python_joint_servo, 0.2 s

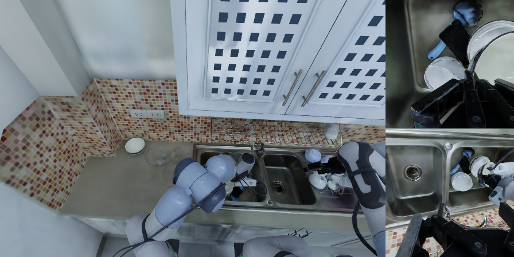R joints 7 -34 -46 -130 0 105 -37, 339 -500 566, 24 33 -91, -8 94 32, 88. L joints -48 37 3 -109 7 153 -56, 465 -219 206, 14 -3 -99, -5 100 -4, 5. Camera -105 68 1345, 67 3 -74, 5 -100 0
right.servo_j([0.116, -0.599, -0.806, -2.262, 0.007, 1.834, -0.642])
right.gripper.move(0.088)
left.servo_j([-0.844, 0.650, 0.045, -1.896, 0.127, 2.672, -0.977])
left.gripper.move(0.005)

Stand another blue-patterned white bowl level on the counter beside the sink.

left.servo_j([-0.860, 0.576, 0.059, -1.977, 0.137, 2.672, -1.002])
left.gripper.move(0.000)
